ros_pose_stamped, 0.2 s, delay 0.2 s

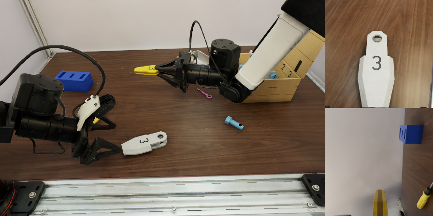R 315 25 136, 26 97 0, 2 0 -100, 12. L 117 142 71, 26 -78 -57, -95 -31 0, 77. Camera -215 10 454, 75 1 -66, -1 -100 -3
right_pose: {position: {x: 0.3147, y: 0.0251, z: 0.1363}, orientation: {x: -0.701, y: 0.086, z: -0.101, w: 0.700}}
right_gripper: {position: 0.0118}
left_pose: {position: {x: 0.1165, y: 0.1423, z: 0.0709}, orientation: {x: 0.718, y: -0.520, z: 0.374, w: 0.271}}
left_gripper: {position: 0.0769}

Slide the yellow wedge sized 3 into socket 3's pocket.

right_gripper: {position: 0.0000}
left_pose: {position: {x: 0.1302, y: 0.0968, z: 0.0419}, orientation: {x: 0.714, y: -0.520, z: 0.378, w: 0.277}}
left_gripper: {position: 0.0774}
